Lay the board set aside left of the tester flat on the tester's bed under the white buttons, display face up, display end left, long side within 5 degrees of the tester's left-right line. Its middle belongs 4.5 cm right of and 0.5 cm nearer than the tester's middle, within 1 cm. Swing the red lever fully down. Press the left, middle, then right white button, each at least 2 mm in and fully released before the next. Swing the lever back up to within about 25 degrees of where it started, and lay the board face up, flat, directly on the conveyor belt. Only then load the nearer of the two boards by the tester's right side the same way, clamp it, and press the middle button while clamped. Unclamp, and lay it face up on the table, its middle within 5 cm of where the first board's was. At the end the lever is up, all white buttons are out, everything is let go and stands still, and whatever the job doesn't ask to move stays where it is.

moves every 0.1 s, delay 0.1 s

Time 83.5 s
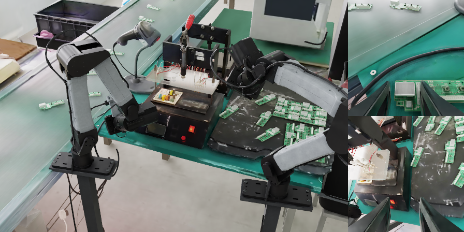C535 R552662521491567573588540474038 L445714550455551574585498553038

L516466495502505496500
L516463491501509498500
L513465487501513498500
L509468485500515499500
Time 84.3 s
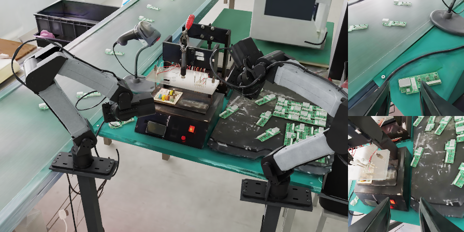C535 R552662521491567573588540474038 L447697542469551581594501535038

L505495500
L505496500
L505496500
L505496500
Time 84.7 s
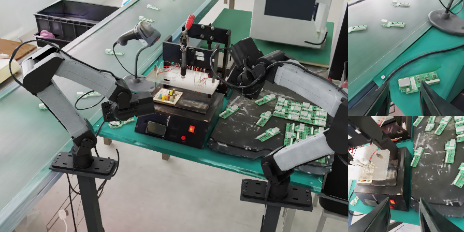C535 R552662521491567573588540474039 L448697542470551581594501534038

L504496501
L504496501
L503498500
L502499500
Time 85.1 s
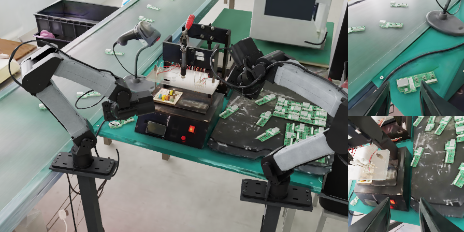C535 R552662521491567573588540474039 L449696542471551581594501533038

hold
hold
hold
hold
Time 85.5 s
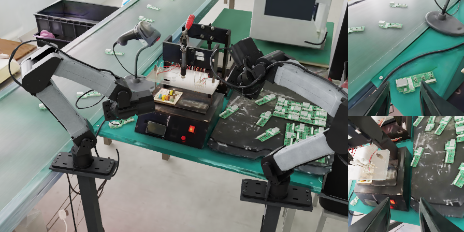C535 R552662521491567573588540474039 L449696543471551581594500533038

hold
hold
hold
hold
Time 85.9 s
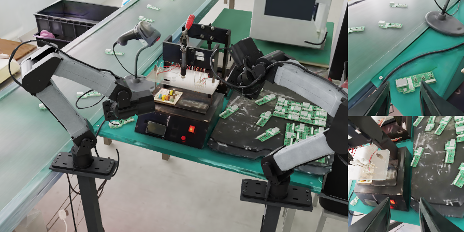C535 R552662521491567573588540474039 L449696543471551581594500533038

hold
hold
hold
hold
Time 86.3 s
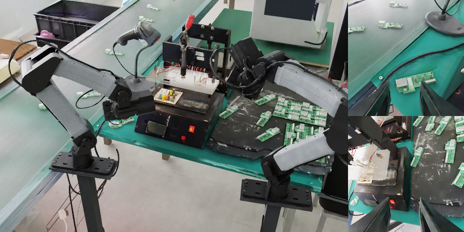C535 R552662521491567573588540474039 L449696543471551581594500533038

done
